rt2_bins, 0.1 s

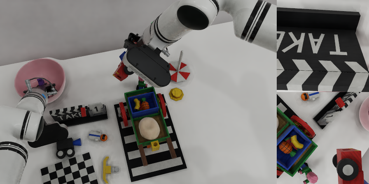R 524 -30 203, 40 22 -89, 61 66 44, 30. L 578 245 53, 68 3 -73, -3 100 1, 14. Camera 111 68 804, 45 -11 -89, -25 -97 0

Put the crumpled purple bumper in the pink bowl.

0 128 128 128 128 128 128 255 128 128 128 128 128 128 132
